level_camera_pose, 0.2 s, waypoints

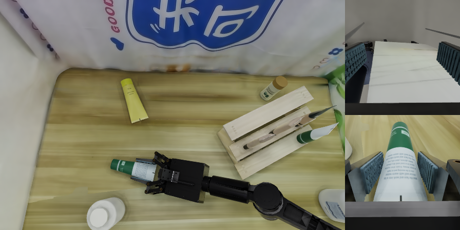R -66 635 45, -84 50 19, 22 -1 98, 46. L -511 191 -187, -5 96 27, -11 -27 96, 84. Camera 665, 5 94 32, 100 -5 0
R483659261416550519522499598046 L372548203495596527489473596084

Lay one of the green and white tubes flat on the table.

R483659261416550519522500598042
